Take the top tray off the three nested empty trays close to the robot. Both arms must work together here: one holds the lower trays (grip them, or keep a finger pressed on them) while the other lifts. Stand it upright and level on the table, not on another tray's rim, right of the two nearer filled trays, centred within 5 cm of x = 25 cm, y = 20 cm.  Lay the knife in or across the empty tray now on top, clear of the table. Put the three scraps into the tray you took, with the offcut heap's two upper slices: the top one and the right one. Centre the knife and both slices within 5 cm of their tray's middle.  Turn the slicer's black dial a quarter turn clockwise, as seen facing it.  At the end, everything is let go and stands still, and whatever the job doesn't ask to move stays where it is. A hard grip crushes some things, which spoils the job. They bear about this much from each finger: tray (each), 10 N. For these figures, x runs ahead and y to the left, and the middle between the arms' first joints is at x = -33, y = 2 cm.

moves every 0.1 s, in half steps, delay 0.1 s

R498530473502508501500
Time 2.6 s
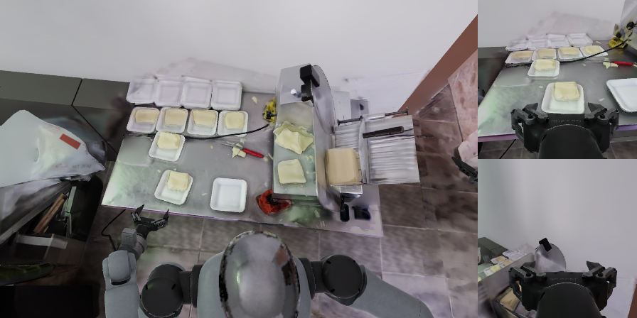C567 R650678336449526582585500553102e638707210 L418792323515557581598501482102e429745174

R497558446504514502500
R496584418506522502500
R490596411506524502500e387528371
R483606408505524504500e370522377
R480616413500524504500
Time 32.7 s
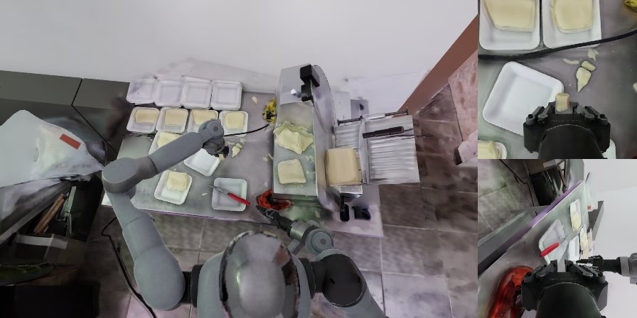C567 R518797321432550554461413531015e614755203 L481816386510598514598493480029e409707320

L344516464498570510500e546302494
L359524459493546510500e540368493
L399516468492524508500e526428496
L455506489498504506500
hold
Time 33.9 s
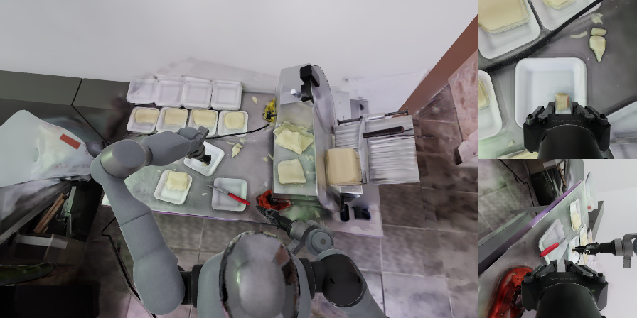C567 R518797321432550554461413531015e614755203 L462822381511599510587496451029e418680323

L494508504499500502514
L495502502500500500509
L499500502500500500506
hold
hold
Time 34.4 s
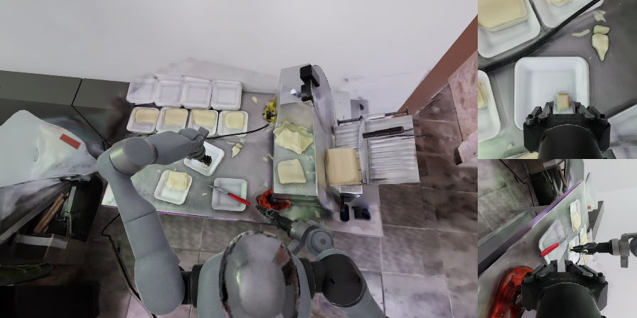C567 R518797321432550554461413531015e614755203 L461824381510599510587496451038e423678324

hold
L500474500
L502446501
L537450520505502498500
L574472531508504497500e552478511
L598490540511504496509e567496522
L596496550514504497509
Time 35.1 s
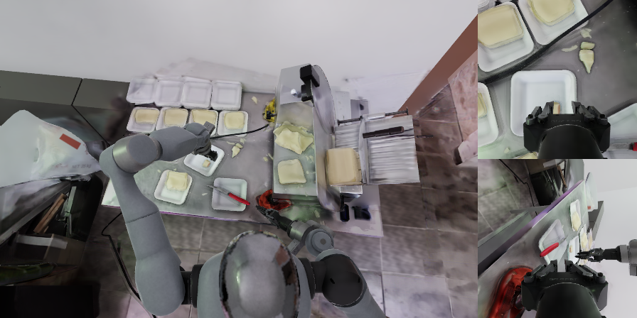C567 R518797321432550554461413531015e614755203 L473815386512598514586497450040e429674325

L593502546512504497511
L594500545511504496507
L572498540510502498506
L556498531507502499500e512530512
L528500516e495522507
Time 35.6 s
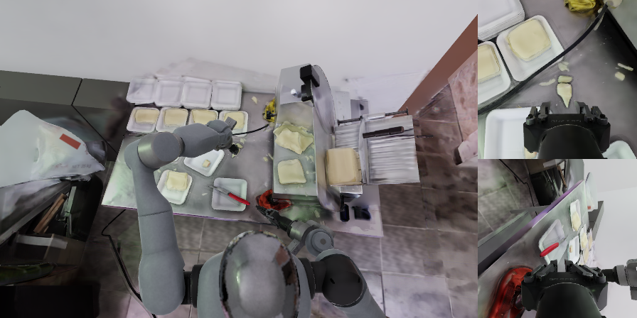C567 R518797321432550554461413531015e614755203 L493815396514596522585500447052e440678329

L510500507
L498498504
hold
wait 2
L501526507
L504552515
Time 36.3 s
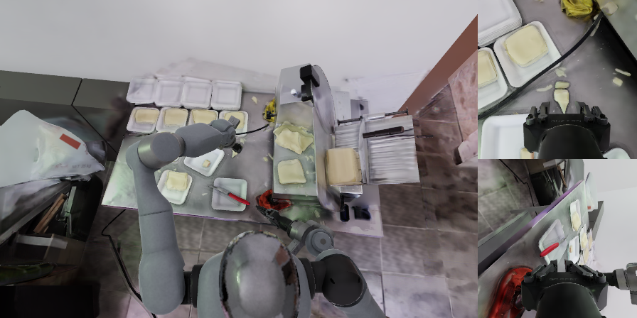C567 R518797321432550554461413531015e614755203 L495817398514596523585500447053e439682330

L505554513
L503540514e499546508
L502518512503498499477e492528503
L503506503501498498477
L504498502500500500484
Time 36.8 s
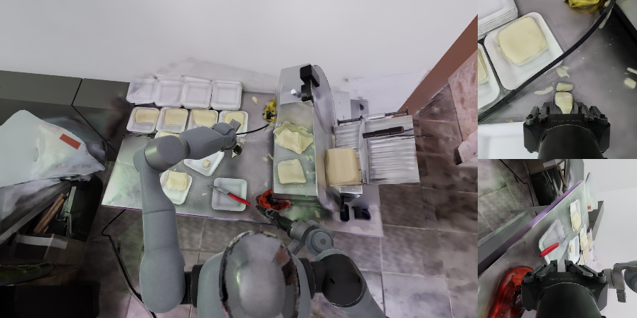C567 R518797321432550554461413531015e614755203 L495825400514596523585500447036e441690332

L503500499500500500494
L504500500500500500494
L502500501500500500494
L502500501500500500504
L500500500
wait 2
L501474498
L498446499
L470442498501500498500
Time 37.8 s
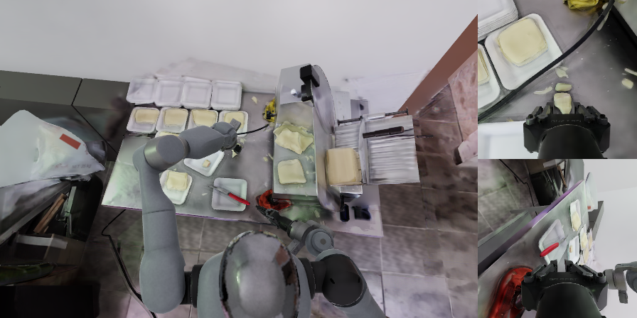C567 R518797321432550554461413531015e614755203 L496820399514596523585500447035e437687331

L443458491502498496500
L412484482502498496500e419478472
L400498479502498494500
L393504476502496494500
L395502477502498496500
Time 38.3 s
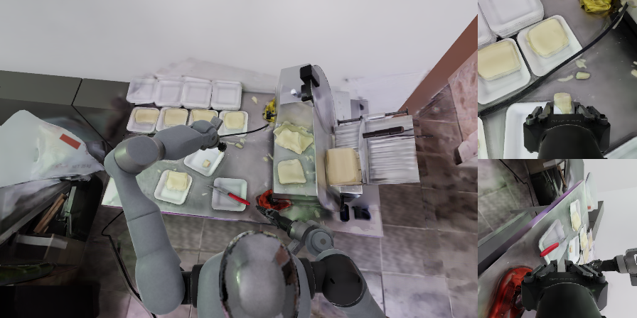C567 R518797321432550554461413531015e614755203 L474815397518595527586498449035e422681324

L404504476502498496500
L410506481502498494500
L447520486
L476532494
L497522497e511506509
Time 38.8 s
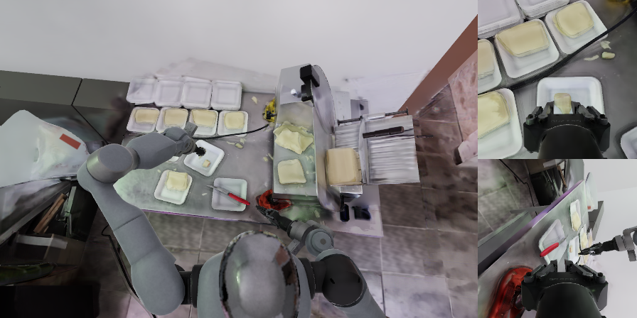C567 R518797321432550554461413531015e614755203 L457818393520594528587496450035e409680318

L496508500e509496504
hold
hold
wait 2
L498508499
L500516500
